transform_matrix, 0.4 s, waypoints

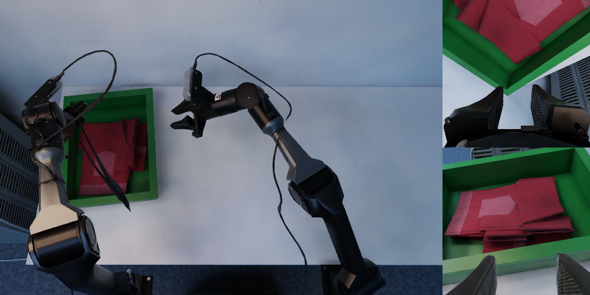R 423 157 210, -2 86 -51, 100 -2 -8, 37. L 401 429 217, 36 16 -92, -72 68 -16, 29. Camera 7 42 1063, 36 -1 -93, -2 -100 0
right matrix: 0.080 0.997 -0.019 0.423 0.512 -0.024 0.859 0.157 0.855 -0.079 -0.512 0.210; gripper: 0.037
left matrix: -0.600 -0.716 0.356 0.401 -0.718 0.679 0.156 0.429 -0.354 -0.162 -0.921 0.217; gripper: 0.029

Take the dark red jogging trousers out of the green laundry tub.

right matrix: 0.080 0.997 -0.019 0.423 0.512 -0.024 0.859 0.157 0.855 -0.079 -0.512 0.211; gripper: 0.036
left matrix: -0.200 -0.979 -0.036 0.314 -0.980 0.200 0.005 0.445 0.002 0.036 -0.999 0.099; gripper: 0.030
